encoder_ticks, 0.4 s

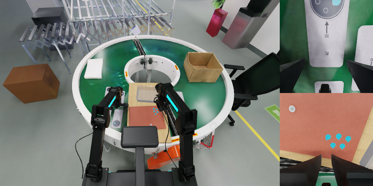R joints 16 125 113 -77 1 89, 411 -148 115, 0 0 -100, 97 26 0, 19. L joints -9 139 115 -65 1 -7, 462 177 24, 2 1 -100, 5 100 1, 83. Camera -104 27 922, 64 -2 -76, -1 -100 2
2224,3465,3330,1168,2057,3065,19,1942,3625,3353,1303,2054,1972,83

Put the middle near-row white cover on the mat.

2224,3465,3330,1168,2057,3065,20,1942,3629,3353,1302,2056,1971,84
